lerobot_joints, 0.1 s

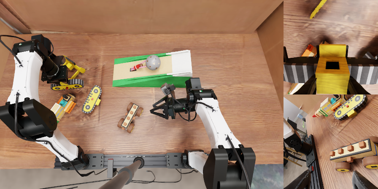R joints 1 82 51 -62 -68 -44, 217 -87 183, -1 92 -38, 67 -28 -69, 43. L joints 13 115 107 -84 0 6, 362 338 152, -4 0 -100, 12 -99 0, 32. Camera 53 -33 850, 33 0 -95, -1 -100 0
{"right_j1.pos": 1.3, "right_j2.pos": 81.7, "right_j3.pos": 50.9, "right_j4.pos": -62.2, "right_j5.pos": -68.5, "right_j6.pos": -43.8, "right_grip.pos": 50, "left_j1.pos": 12.6, "left_j2.pos": 114.9, "left_j3.pos": 106.5, "left_j4.pos": -84.2, "left_j5.pos": -0.4, "left_j6.pos": 6.1, "left_grip.pos": 36}

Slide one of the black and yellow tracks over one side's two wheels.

{"right_j1.pos": 0.9, "right_j2.pos": 82.3, "right_j3.pos": 49.7, "right_j4.pos": -62.4, "right_j5.pos": -69.0, "right_j6.pos": -43.6, "right_grip.pos": 51, "left_j1.pos": 11.0, "left_j2.pos": 110.5, "left_j3.pos": 103.9, "left_j4.pos": -82.3, "left_j5.pos": -0.2, "left_j6.pos": 9.6, "left_grip.pos": 0}
